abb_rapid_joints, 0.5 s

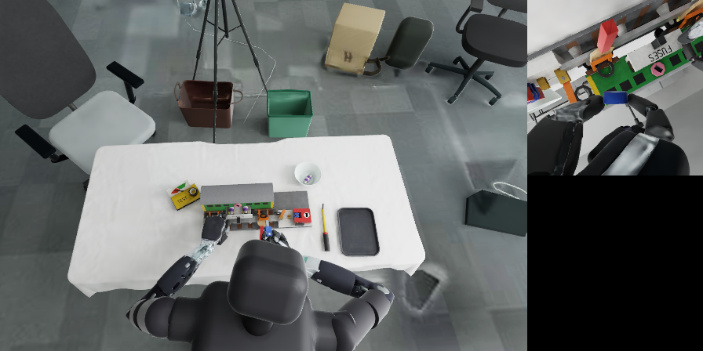R joints -38 -47 64 -113 113 14 10, 312 -26 109, 88 38 -30, -21 86 46, 25, tips 17 17 127, 21 73 147, 6 39 86, -11 34 83, -29 33 81. L joints -13 21 -30 -106 -73 30 -13, 361 141 77, 66 -14 -74, 75 13 64, 0, tips -35 23 127, -30 58 142, -11 34 85, 6 36 82, 22 39 80. Camera -10 -12 1197, 46 2 -89, 7 -100 2
T_ROB_R: MoveAbsJ [-37.5,-47.5,63.8,-112.9,112.6,14.4,9.9], vmax, fine, tool0;
T_ROB_R: g_MoveTo 25.0;
T_ROB_R: Set_thumb [16.7,17.3,127.4];
T_ROB_R: Set_index [20.9,72.6,146.7];
T_ROB_R: Set_middle [5.8,38.5,86.4];
T_ROB_R: Set_ring [-11.3,34.4,82.8];
T_ROB_R: Set_little [-28.5,32.6,80.7];
T_ROB_L: MoveAbsJ [-12.9,20.6,-29.8,-105.9,-72.5,30.1,-12.8], vmax, fine, tool0;
T_ROB_L: g_MoveTo 0.0;
T_ROB_L: Set_thumb [-34.5,23.1,127.3];
T_ROB_L: Set_index [-30.3,57.8,141.8];
T_ROB_L: Set_middle [-11.5,34.3,84.6];
T_ROB_L: Set_ring [6.1,36.2,82.5];
T_ROB_L: Set_little [22.0,38.5,79.6];

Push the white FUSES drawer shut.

T_ROB_R: MoveAbsJ [-37.1,-31.1,60.1,-102.6,109.5,20.3,5.5], vmax, fine, tool0;
T_ROB_R: g_MoveTo 0.0;
T_ROB_R: Set_index [20.9,72.3,146.7];
T_ROB_L: MoveAbsJ [-16.0,20.2,-28.3,-102.8,-71.3,28.8,-13.0], vmax, fine, tool0;
T_ROB_L: Set_thumb [-34.3,22.4,127.5];
T_ROB_L: Set_index [-30.1,57.0,141.5];
T_ROB_L: Set_ring [6.1,36.2,82.3];
